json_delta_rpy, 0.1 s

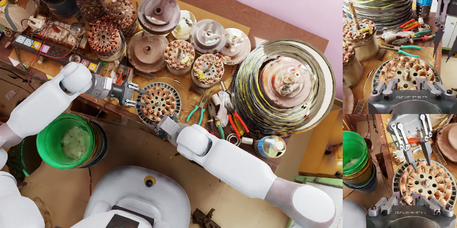R 403 37 134, 18 47 -86, 95 -32 2, 25. L 467 96 114, 15 -75 -64, -98 -19 0, 36. Camera 295 -47 1351, 12 3 -99, 33 -94 1

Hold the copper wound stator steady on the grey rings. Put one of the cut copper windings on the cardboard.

{"right": {"position": {"x": 0.0, "y": 3.5, "z": -2.7}, "rotation": {"roll": 0.0, "pitch": 0.3, "yaw": 0.8}, "grip": 0.23}}
